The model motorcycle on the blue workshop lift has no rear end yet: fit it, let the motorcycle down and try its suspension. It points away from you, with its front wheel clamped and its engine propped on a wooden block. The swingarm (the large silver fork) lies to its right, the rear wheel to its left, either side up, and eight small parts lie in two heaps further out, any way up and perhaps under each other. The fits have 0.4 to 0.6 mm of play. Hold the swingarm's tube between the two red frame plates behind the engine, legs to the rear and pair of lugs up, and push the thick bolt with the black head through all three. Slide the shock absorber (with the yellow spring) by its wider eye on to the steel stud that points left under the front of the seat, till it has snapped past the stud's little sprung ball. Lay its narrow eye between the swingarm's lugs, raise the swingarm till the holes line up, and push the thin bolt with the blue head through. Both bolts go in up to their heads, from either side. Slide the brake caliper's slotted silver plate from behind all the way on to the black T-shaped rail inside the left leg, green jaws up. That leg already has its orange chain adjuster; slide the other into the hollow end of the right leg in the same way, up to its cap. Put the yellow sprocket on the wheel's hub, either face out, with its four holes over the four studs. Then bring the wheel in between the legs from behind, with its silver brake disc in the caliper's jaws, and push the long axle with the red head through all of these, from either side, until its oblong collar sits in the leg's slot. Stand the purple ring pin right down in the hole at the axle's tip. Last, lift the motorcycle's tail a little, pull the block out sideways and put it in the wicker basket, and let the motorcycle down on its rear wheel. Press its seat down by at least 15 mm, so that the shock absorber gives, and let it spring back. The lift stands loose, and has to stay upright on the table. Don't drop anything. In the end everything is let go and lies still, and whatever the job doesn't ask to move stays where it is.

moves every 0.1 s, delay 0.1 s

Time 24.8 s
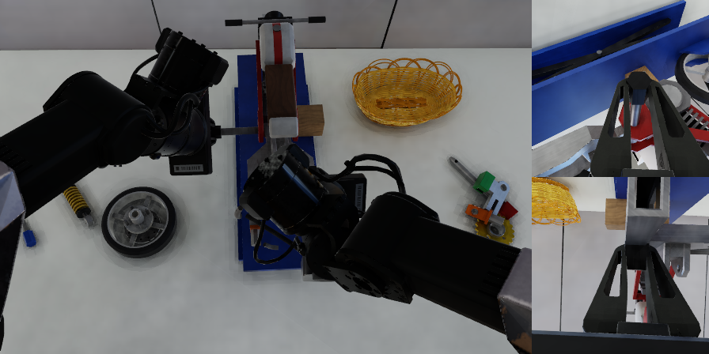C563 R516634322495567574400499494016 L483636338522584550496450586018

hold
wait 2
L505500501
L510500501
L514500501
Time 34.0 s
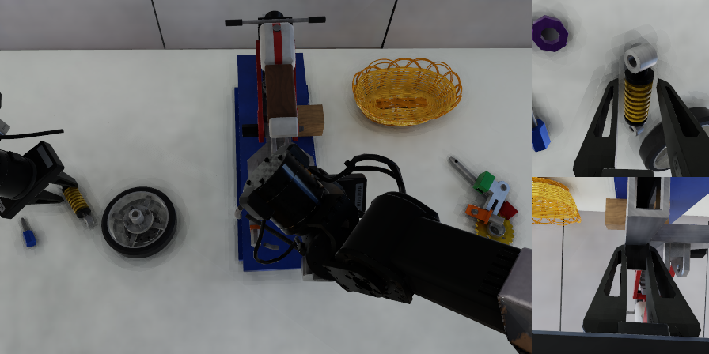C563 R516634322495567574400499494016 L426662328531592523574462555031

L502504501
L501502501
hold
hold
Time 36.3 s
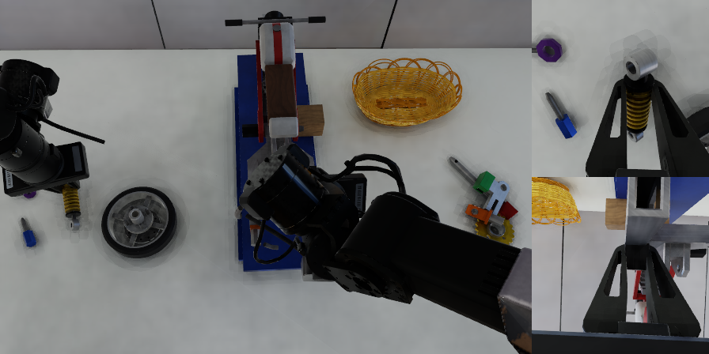C563 R516634322495567574400499494016 L428660328497599513598500521021

L508500500497524522490
L508499500497524522490
L507499500497524522490
L507500500496524523490
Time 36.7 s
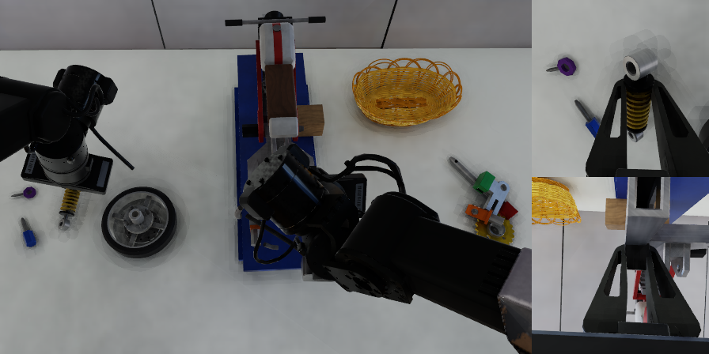C563 R516634322495567574400499494016 L429660329470594515594532488021

L506506499497518517490
L506512498497513511490
L502511498498506506490
L501508499
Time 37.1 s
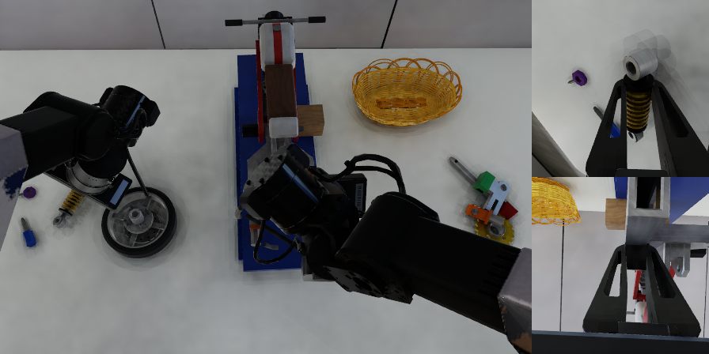C563 R516634322495567574400499494016 L431662329454587520580550466021

L501504500
hold
hold
hold
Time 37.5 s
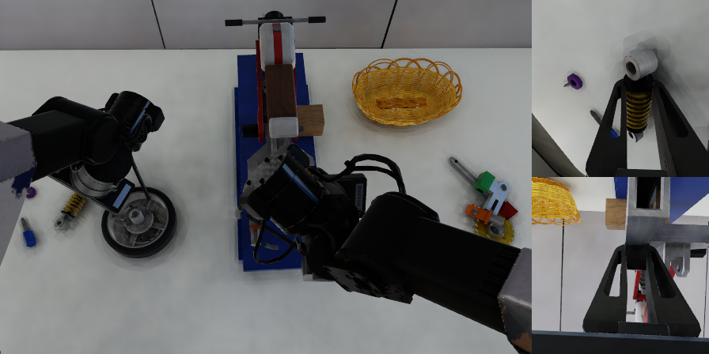C563 R516634322495567574400499494016 L432664329454586520579550465021

hold
hold
L499500500500500500514
L499500500500500500511
L500500500500500500509
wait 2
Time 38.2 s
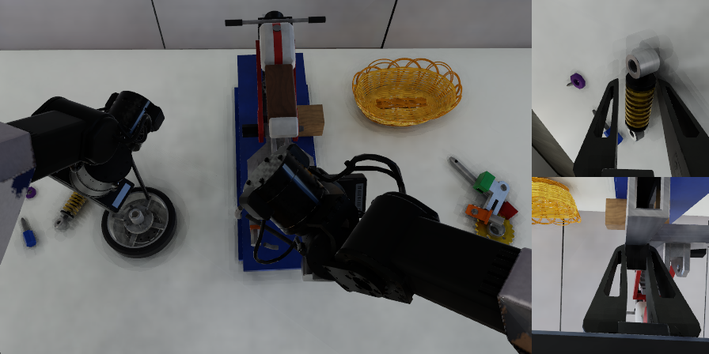C563 R516634322495567574400499494016 L431663329453586521579551465031

hold
L505492498500500499500
L510483496500499498500
L508482497498499494500
L503486500496500490500
L495490501495499487500
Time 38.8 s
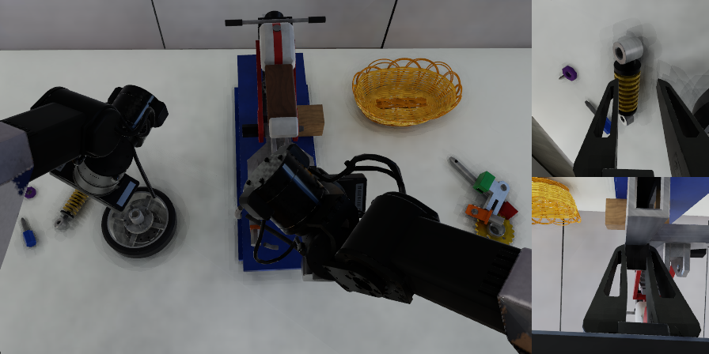C563 R516634322495567574400499494016 L435660327460590517582544464031

L493492502495498486500
L492493502496498485500
L492494503497498484500
L491494502499498484500
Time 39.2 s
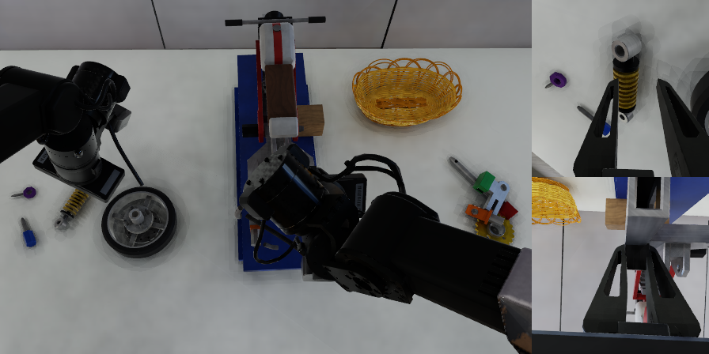C563 R516634322495567574400499494016 L434659327481598508590521461031

L491494502500498485500
L491494502501499485500
L491496502501499484500
L491496501503499484500
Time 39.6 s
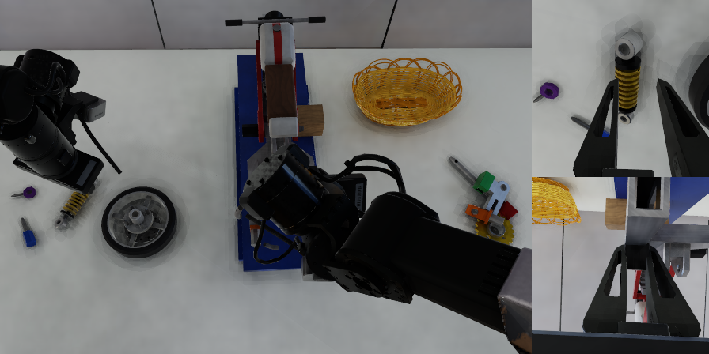C563 R516634322495567574400499494016 L433657328505600506592498462031

L491496501504499484500
L491495501505499485500
L491496502506499485500
L493497501504499492500
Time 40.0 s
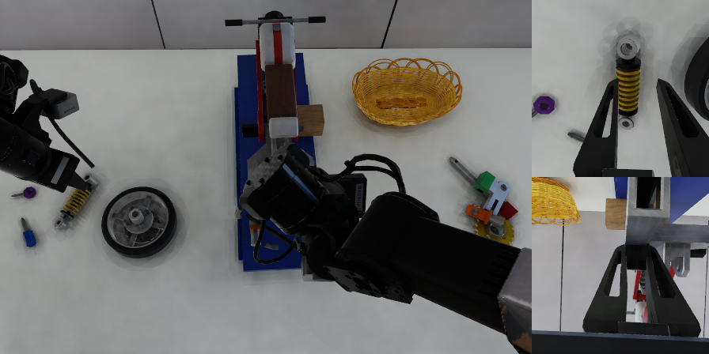C563 R516634322495567574400499494016 L432656328530595511589477461031

L494499499
L497498500
L498498500
L498498500
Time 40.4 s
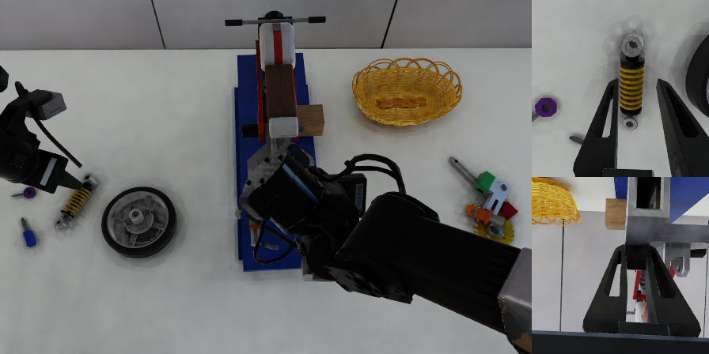C563 R516634322495567574400499494016 L430656328534593513588473461031

L498498500
hold
hold
hold
hold
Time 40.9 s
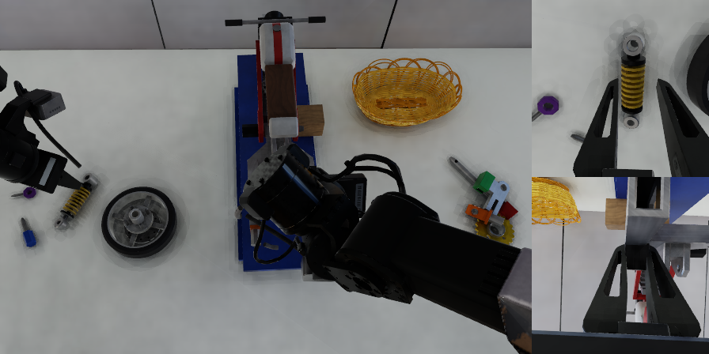C563 R516634322495567574400499494016 L430656328533593514588474461031

L500506502499500496500
L501511504497500493500
L499511503497500495500
L501511502498500498500
L504509501
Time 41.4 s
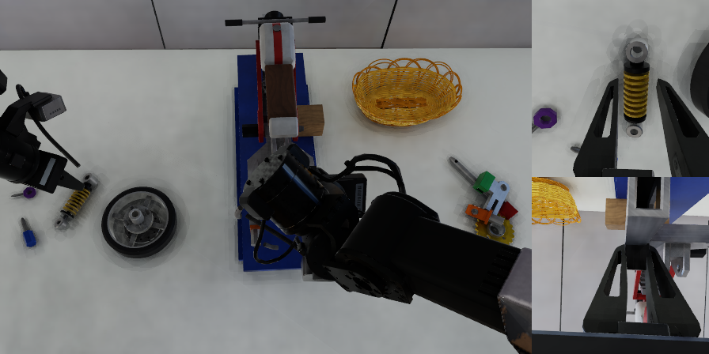C563 R516634322495567574400499494016 L430659329539592511587468461031

L505509501
L505508500
L504506500499499499500
L503507500
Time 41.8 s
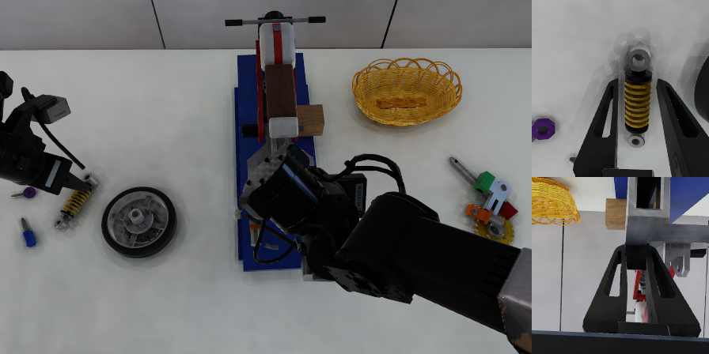C563 R516634322495567574400499494016 L431661329539591512586468461031

L504508500
L504508500
L503505500
L501503500
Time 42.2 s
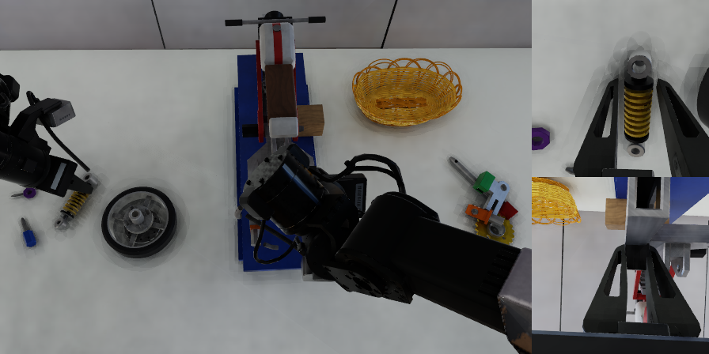C563 R516634322495567574400499494016 L432663329539591512587468461031

L501502500
hold
hold
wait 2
L501501500499500500468
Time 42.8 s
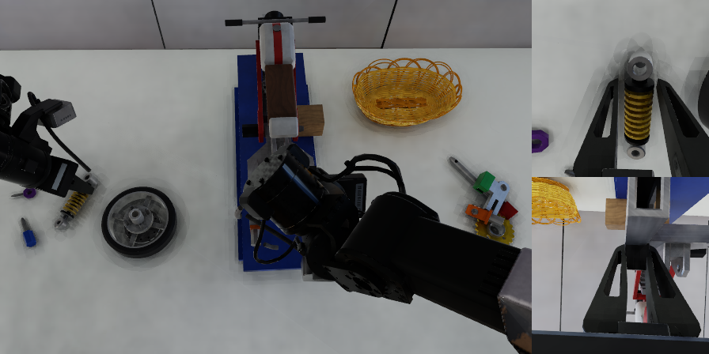C563 R516634322495567574400499494016 L432664329539591512587468462031

L501500500500500500468
L500500500500500500479
L500500500500500500479
L500500500500500500479
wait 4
L502489501501499500490
L504479503502499499490
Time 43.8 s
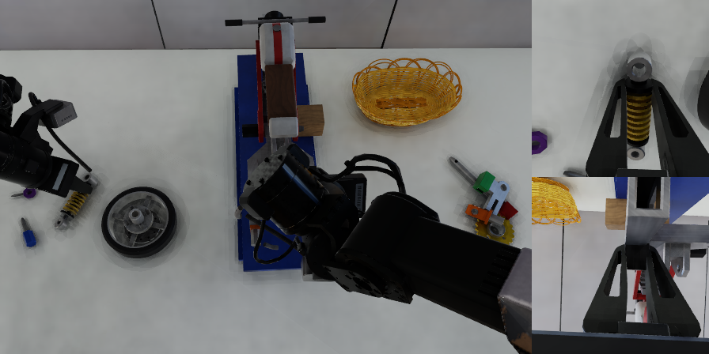C563 R516634322495567574400499494016 L432664329539591511587467462021

L515473510507496496490
L525472517511492492490
L532473518514492490490
L533475516513493490490
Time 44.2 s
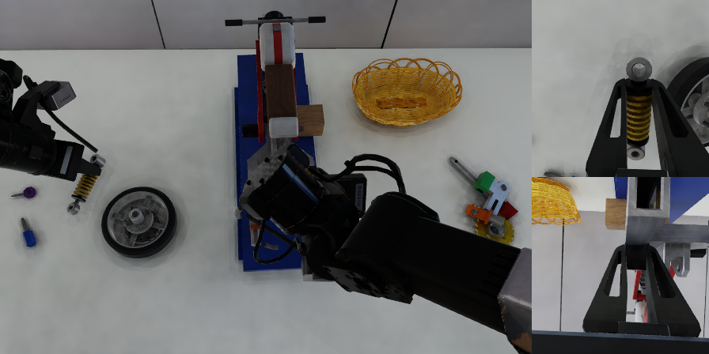C563 R516634322495567574400499494016 L439655334545586523587464467021

L533477514512494489490
L533478513511495488490
L523485507508497491490
L525483506508498490490
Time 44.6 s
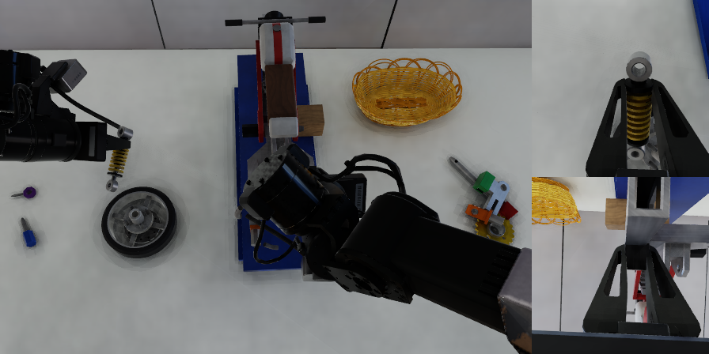C563 R516634322495567574400499494016 L451646340554574540584455470021

L531479507508497486490
L537475507509499484490
L537476505509500483490
L537477502507501483490
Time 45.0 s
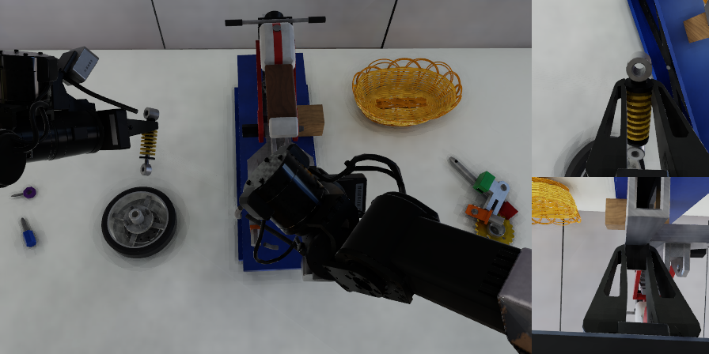C563 R516634322495567574400499494016 L463638344565557550575442468021

L536479499506503483490
L536478497506504483490
L534479496505505483490
L534481494504507483490
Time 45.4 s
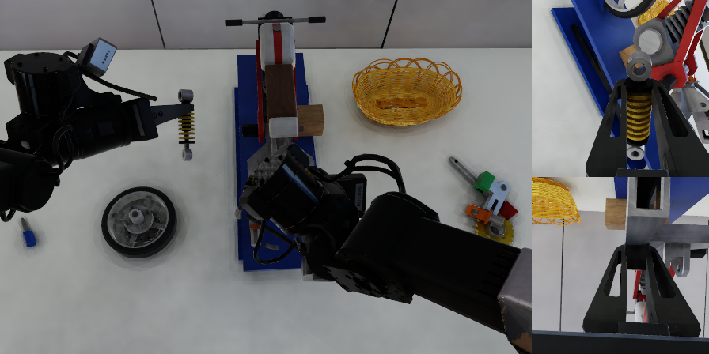C563 R516634322495567574400499494016 L477629344578535551557428461021

L532483493503507483490
L520491494502504490490
L517493493502505492490
L518491493501506490490
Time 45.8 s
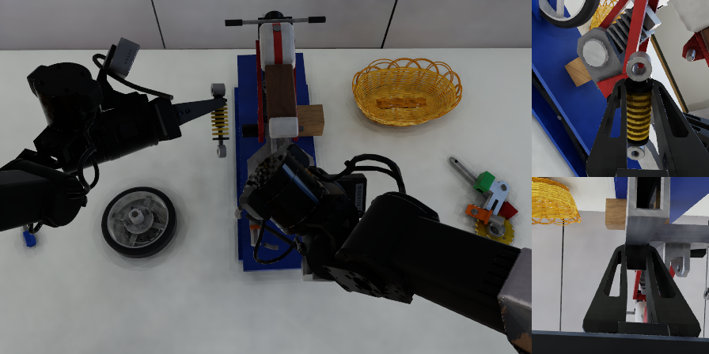C563 R516634322495567574400499494016 L488623342587517546539420455021

L518490493502506490490
L511497495501504495490
L509498496501503496490
L509496496500503495490
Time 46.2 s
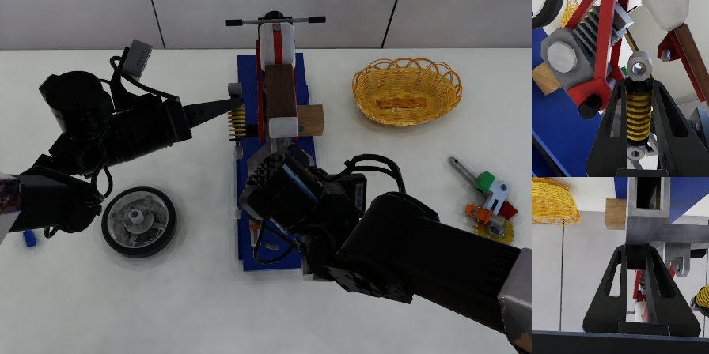C563 R516634322495567574400499494016 L493620340591507540528417452021

L509495495501504495490
L508497496501503496490
L507497496500503496490
L507497496500503496490
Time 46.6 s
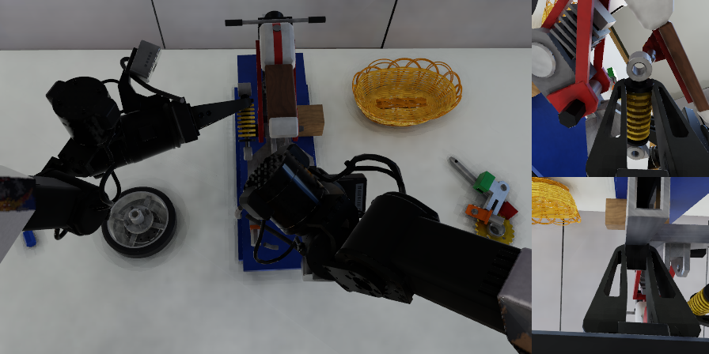C563 R516634322495567574400499494016 L497619338593501536520415450021

L506497497501502497490
L505498497501502498490
L503498498
hold
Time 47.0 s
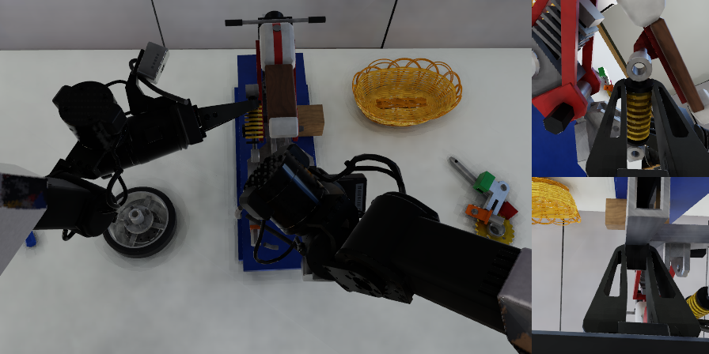C563 R516634322495567574400499494016 L499618337594497533515415450021

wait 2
L502498500
L504498500501501499490
L505498500
L505499501
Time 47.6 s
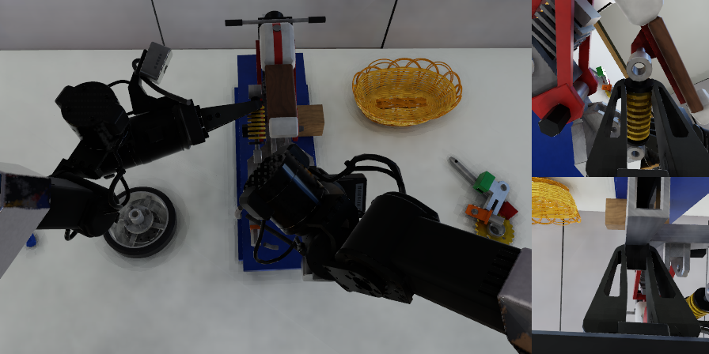C563 R516634322495567574400499494016 L500618337595497532514415449021

L504498501
L504498502
L504499501
L505500501
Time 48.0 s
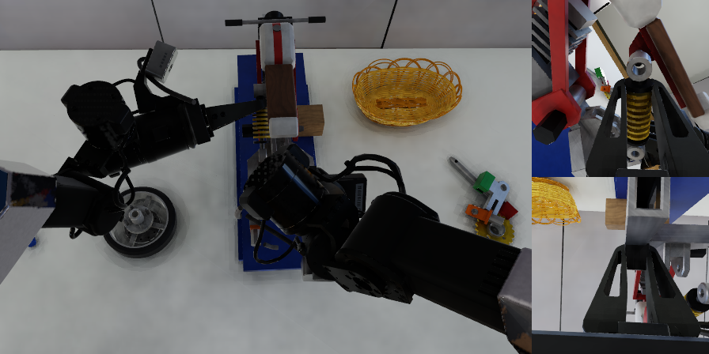C563 R516634322495567574400499494016 L501617337595496532514415449021

L505500501
L505499500
L503499500
L502499500
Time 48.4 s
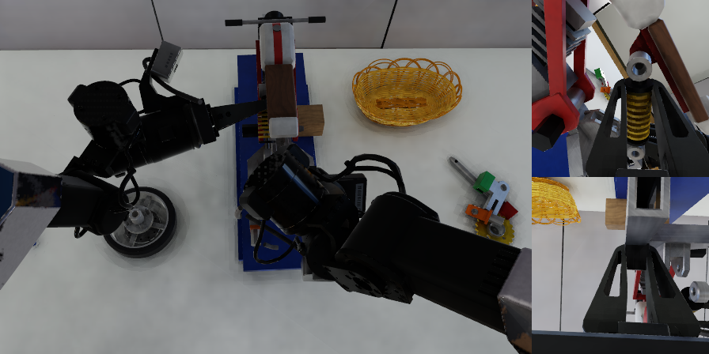C563 R516634322495567574400499494016 L503618337595496532514415449021

hold
hold
hold
hold
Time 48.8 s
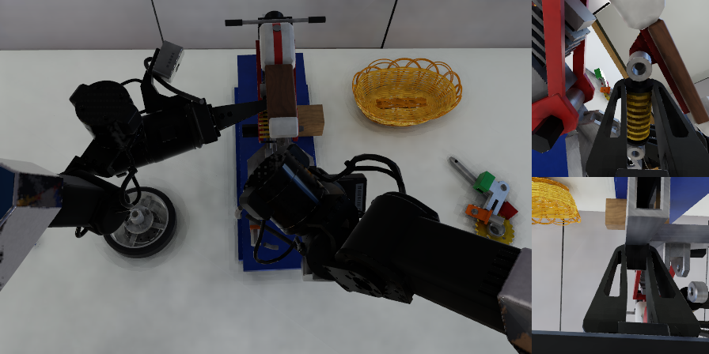C563 R516634322495567574400499494016 L503618337595496532514415449021

hold
L502500500
L505500500
L507500500
L507499500
L506499500
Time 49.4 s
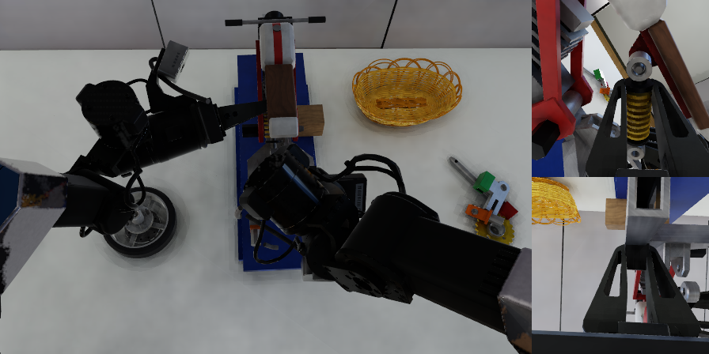C563 R516634322495567574400499494016 L505618337595496532514415449021

L505500500
L505500500
L505500500
L502500500
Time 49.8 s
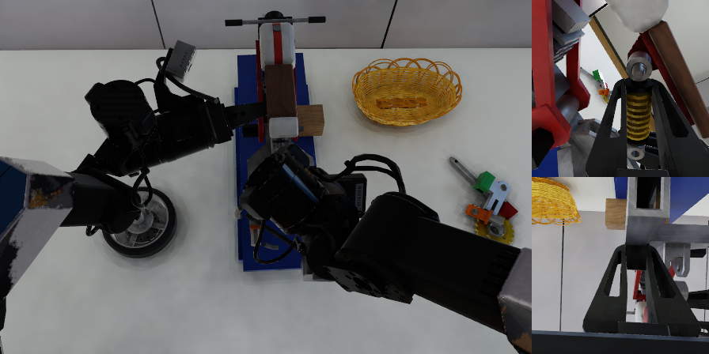C563 R516634322495567574400499494016 L507618338595496532514415449021

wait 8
L501500500502500500490
hold
L501500500503500500490
L500500501504500500490
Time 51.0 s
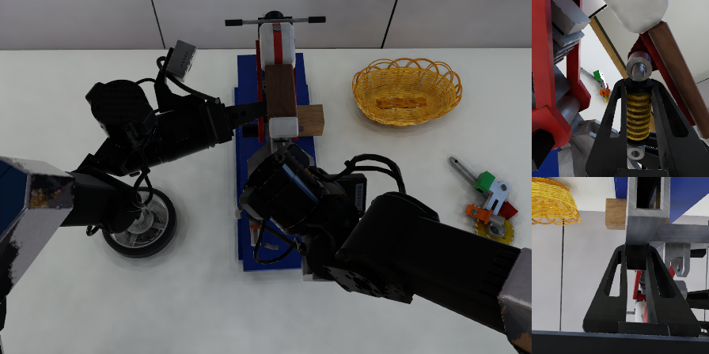C563 R516634322495567574400499494016 L507618338595496532514416448021

L500500501504500500490
L500500501504500499490
L500500501503499499490
L500501501503499500490
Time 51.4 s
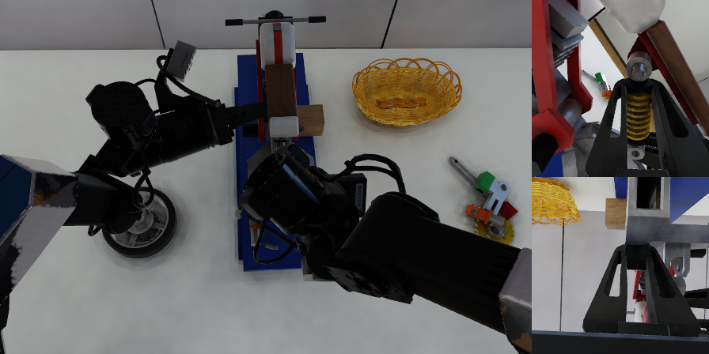C563 R516634322495567574400499494016 L507618338595495532514418445021

L500501500504500500490
L500500500504500500490
L500500500503500500490
L500500500503500500490
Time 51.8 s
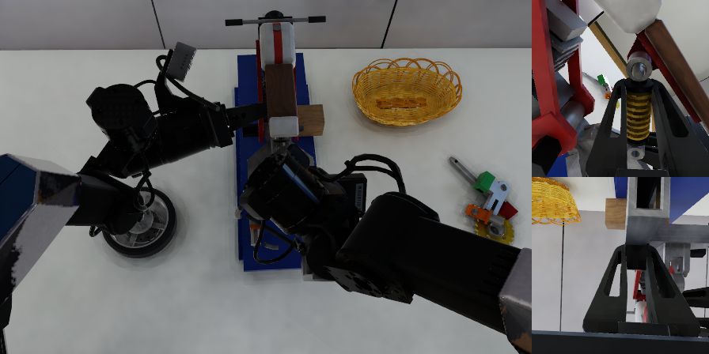C563 R516634322495567575400499494016 L507618338594494532515420442021

L500500500504500500490
L500500500504500500490
L500500500503500500490
L500500500503500500490
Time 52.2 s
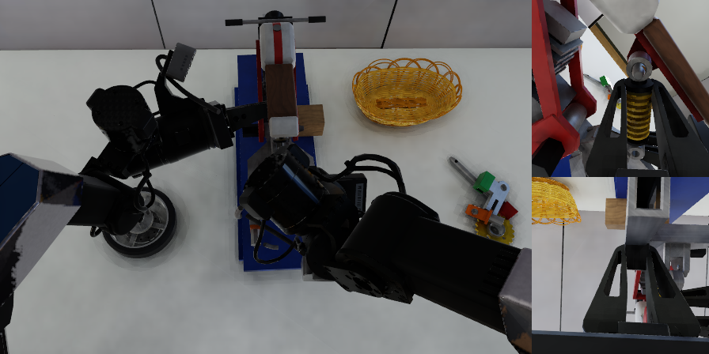C563 R516634322495567574400499494016 L507618338594493532515422439021

hold
hold
hold
hold
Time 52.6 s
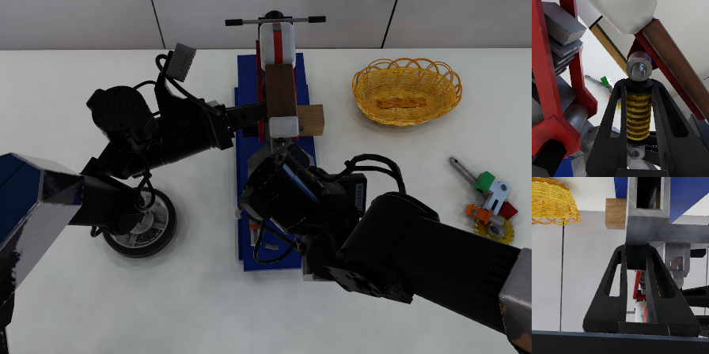C563 R516634322495567574400499494016 L507618338594493532515423438021

L499500500504500500490
L499500501507500500490
L500501501508501499490
L500501501507501499490
L499501501507500500490
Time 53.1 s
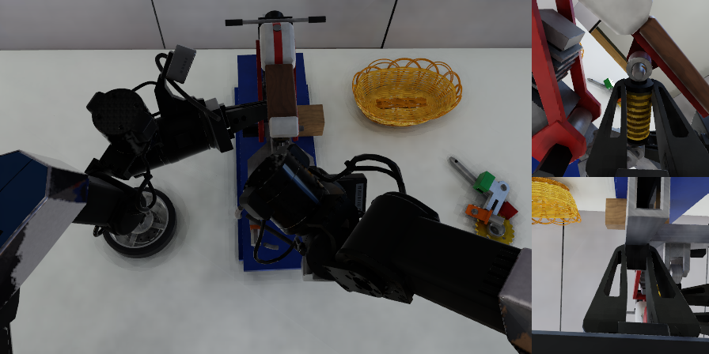C563 R516634322495567574400499494016 L507618338595490531515428432021

L500500501507500500490
L500500500505500500490
hold
hold
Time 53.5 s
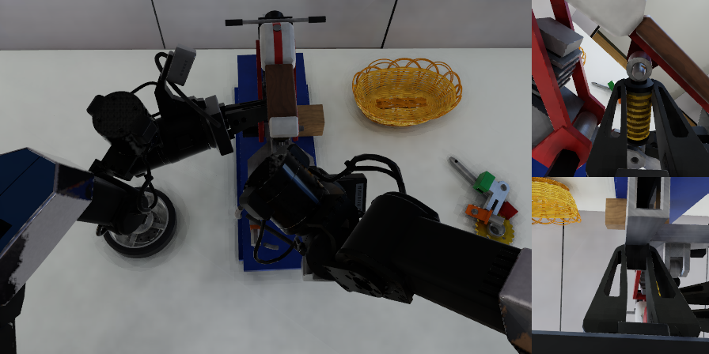C563 R516634322495567574400499494016 L507618338595488530515434427021

hold
L500500500500500500514
L500500500500500500510
L499499500500500500508
L497501501
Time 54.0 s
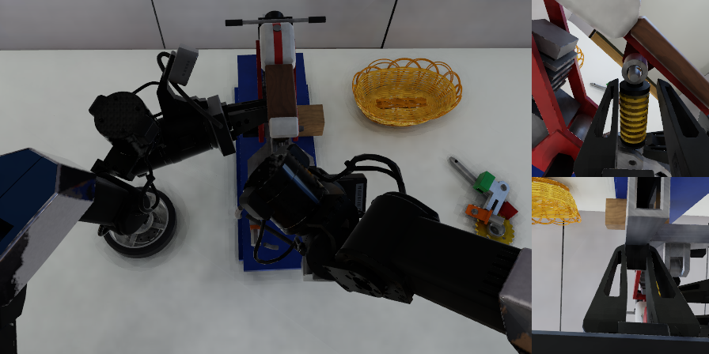C563 R516634322495567574400499494016 L508618338595488529514434426031

L497502501
L498502501
L495502500
L492501498
L480503494498497500500
L470505491497494501500
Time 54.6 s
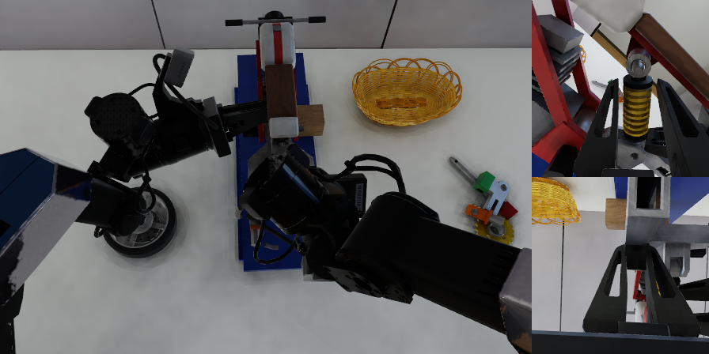C563 R516634322495567574400499494016 L506619338595488530515434427031

L457514486490485505500
L449521483484477509500
L446523477482475511500
L446522476482475512500
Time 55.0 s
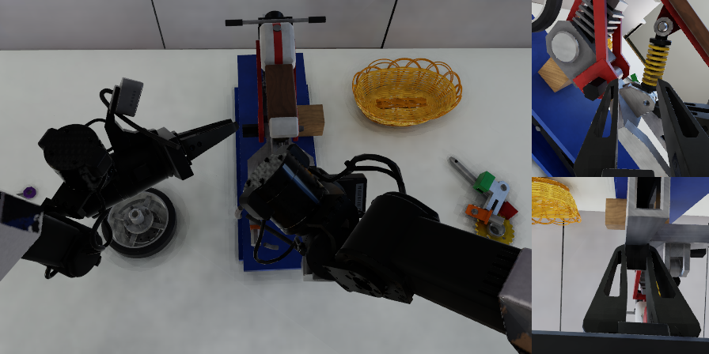C563 R516634322495567574400499494016 L489625333585502553537426444031

L446523476483476514500
L446522476484477515500
L447521477484477516500
L447521478484478517500
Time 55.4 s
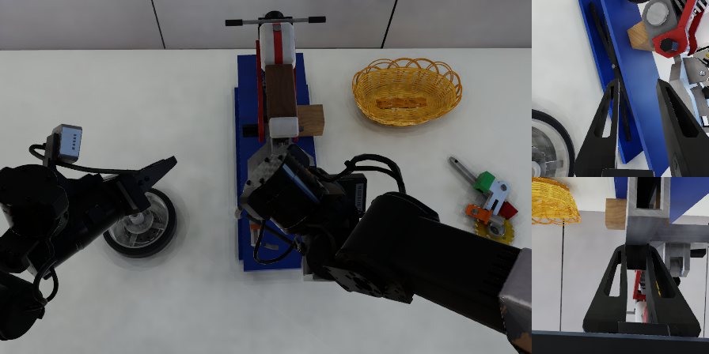C563 R516634322495567574400499494016 L467635325558533574566427481031

L448520478485479519500
L448519480485479520500
L449519479485481521500
L448520479484482522500
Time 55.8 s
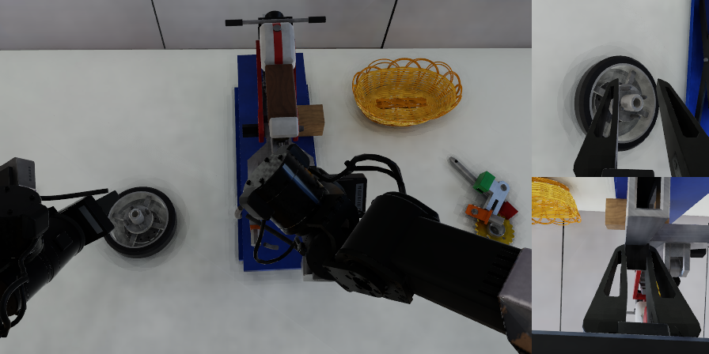C563 R516634322495567574400499494016 L445645316521562576584449519031

L449521480484484522500
L451520481484486522500
L459518484486489519500
L467516487488491515500
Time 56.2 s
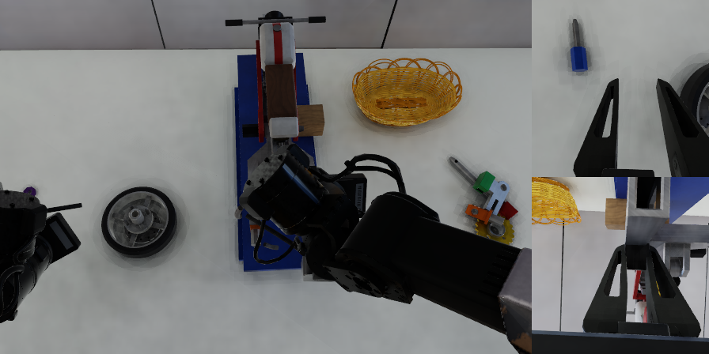C563 R516634322495567574400499494016 L425653308484577562588483545031

L478511491492494510500
L486507494495496507500
L494504497497498503500
L498502498
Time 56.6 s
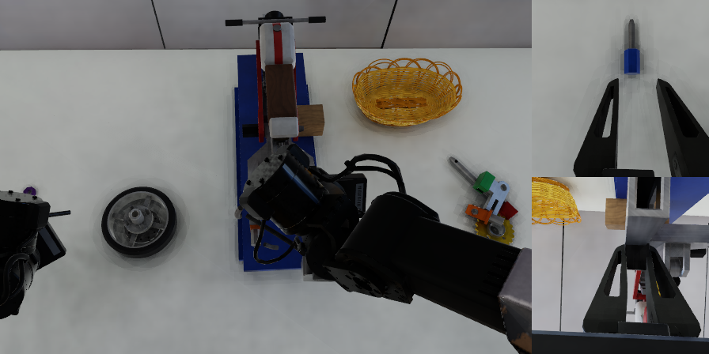C563 R516634322495567574400499494016 L417657305469579553585499552031

hold
hold
hold
L498506504
L497511506
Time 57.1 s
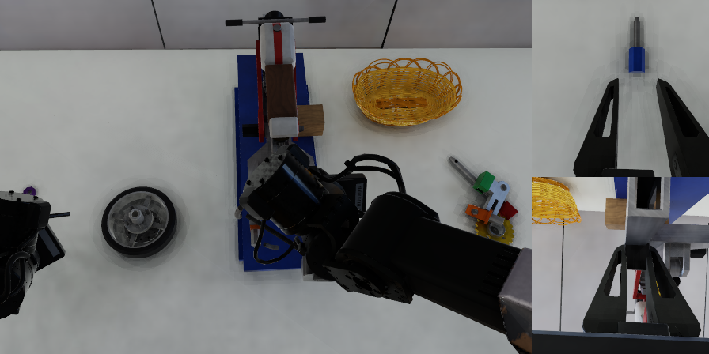C563 R516634322495567574400499494016 L417657305468580551585500553031

L497514506
L497512504
L498508503
L498507503
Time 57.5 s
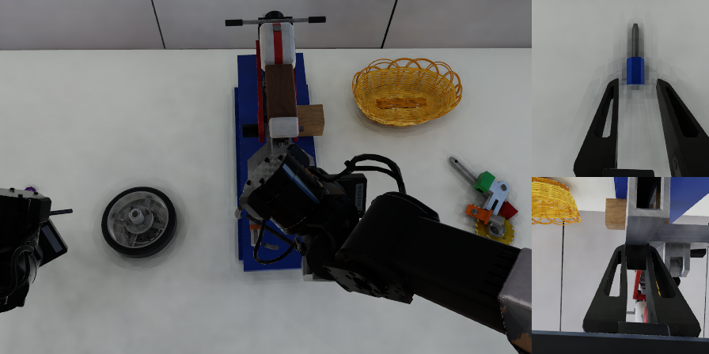C563 R516634322495567574400499494016 L416661307468580551585500553031

L498507503
L497508503
L497508503
L498506502
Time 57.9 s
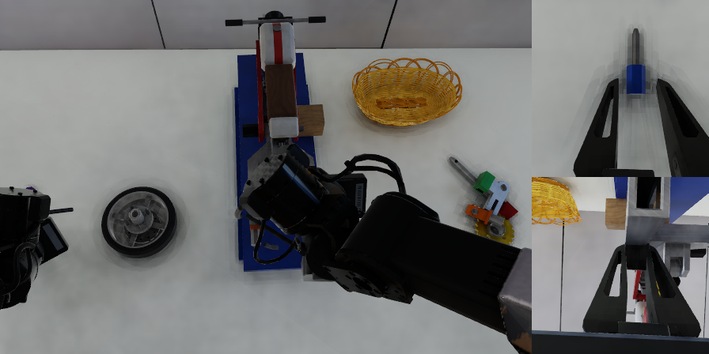C563 R516634322495567574400499494016 L415663309468580551585500553031

L499503501
hold
hold
hold
L501501500500501501478
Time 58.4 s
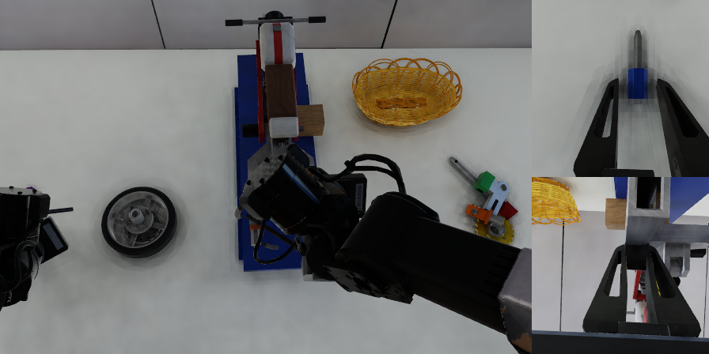C563 R516634322495567574400499494016 L415664309468580551585500553031

L501501500500501501478
L500501499500500500488
hold
hold
